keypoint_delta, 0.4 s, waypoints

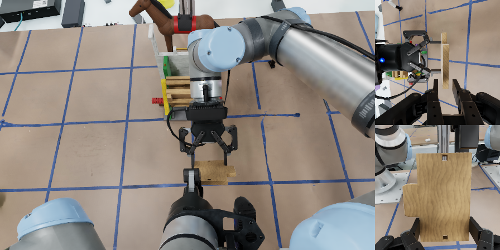R 24 603 152, 3 56 -83, -100 5 0, 76. L -10 505 87, 4 83 56, 3 56 -83, 25. Camera 791, -5 91 40, 100 5 0

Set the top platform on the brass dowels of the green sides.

R500500500461502500540498500 L500509505500503497500498504
